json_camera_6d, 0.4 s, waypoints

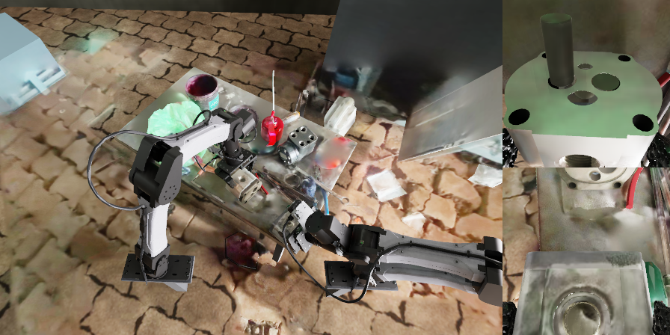R 122 175 835, -55 -8 83, 68 -62 39, 86. L -38 32 920, 17 66 73, 70 -61 38, 85. Camera 876, 1 -53 -85
{"right": {"position": [0.122, 0.175, 0.835], "rotation": [-0.487, -0.781, -0.391, 0.681, -0.620, 0.389], "gripper": 0.086}, "left": {"position": [-0.038, 0.032, 0.920], "rotation": [-0.697, -0.440, 0.567, 0.696, -0.607, 0.384], "gripper": 0.085}}

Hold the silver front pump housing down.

{"right": {"position": [0.124, 0.173, 0.836], "rotation": [-0.484, -0.790, -0.375, 0.697, -0.608, 0.381], "gripper": 0.094}, "left": {"position": [-0.039, 0.039, 0.923], "rotation": [-0.695, -0.441, 0.567, 0.702, -0.588, 0.403], "gripper": 0.044}}
